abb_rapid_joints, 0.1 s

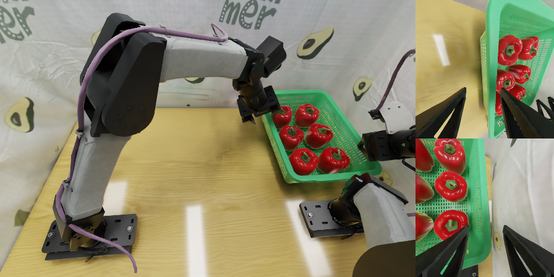R joints -47 31 32 -57 -11 -45, 140 -412 142, 51 -26 -82, -4 -96 27, 56. L joints -56 127 106 -42 12 -59, 277 -154 113, 8 -49 -87, -2 -87 49, 56. Camera -99 62 528, 59 -7 -80, -8 -100 3
T_ROB_R: MoveAbsJ [-46.6,31.3,31.6,-57.4,-10.9,-45.1], vmax, fine, tool0;
T_ROB_R: g_MoveTo 55.6;
T_ROB_L: MoveAbsJ [-55.7,127.1,106.2,-41.5,12.0,-58.7], vmax, fine, tool0;
T_ROB_L: g_MoveTo 55.6;

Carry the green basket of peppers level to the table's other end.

T_ROB_R: MoveAbsJ [-48.5,29.6,34.0,-61.6,-12.9,-46.7], vmax, fine, tool0;
T_ROB_R: g_MoveTo 55.7;
T_ROB_L: MoveAbsJ [-55.0,121.5,105.6,-43.5,12.7,-58.2], vmax, fine, tool0;
T_ROB_L: g_MoveTo 55.8;
